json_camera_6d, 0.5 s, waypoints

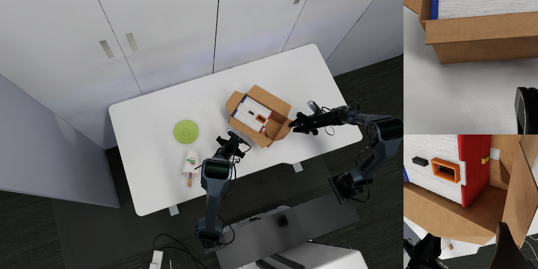R 418 -33 1346, -63 20 75, 69 58 43, 31. L 160 30 1389, 42 -36 83, 81 57 -16, 0. Camera 1455, 0 -28 -96
{"right": {"position": [0.418, -0.033, 1.346], "rotation": [0.350, -0.791, 0.502, 0.690, 0.580, 0.432], "gripper": 0.031}, "left": {"position": [0.160, 0.030, 1.389], "rotation": [0.416, -0.739, -0.530, 0.809, 0.567, -0.156], "gripper": 0.000}}

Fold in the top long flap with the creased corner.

{"right": {"position": [0.404, -0.030, 1.370], "rotation": [0.362, -0.794, 0.488, 0.696, 0.579, 0.425], "gripper": 0.030}, "left": {"position": [0.160, 0.030, 1.389], "rotation": [0.415, -0.740, -0.530, 0.810, 0.566, -0.156], "gripper": 0.000}}
